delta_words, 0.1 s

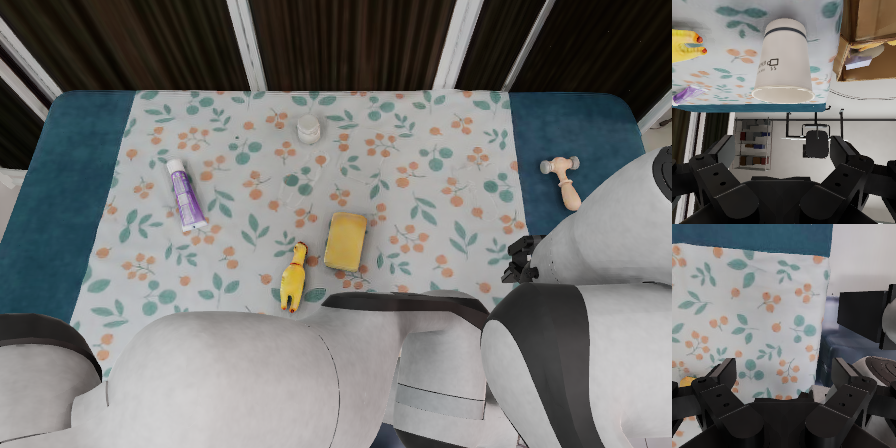R 223 562 125, 0 100 -2, 4 -2 -100, 85. L -79 720 79, -88 41 23, -24 3 -97, 85. Camera 867, -1 91 41, 100 1 0

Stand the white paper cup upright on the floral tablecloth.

L right 2 down 5 near 1 tipnear 1 open 1
